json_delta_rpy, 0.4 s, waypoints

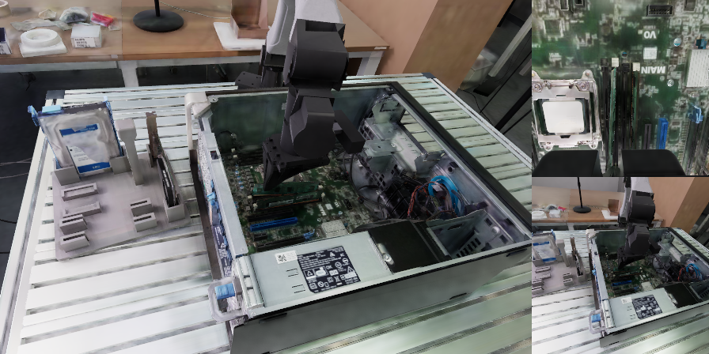R 400 105 69, 2 5 -100, 83 55 4, 0. Camera 799 167 512, -68 -12 -72, -29 95 12

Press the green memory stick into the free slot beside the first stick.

{"arm": {"position": {"x": 0.0, "y": 0.0, "z": 19.1}, "rotation": {"roll": 0.0, "pitch": -0.1, "yaw": 0.0}}}
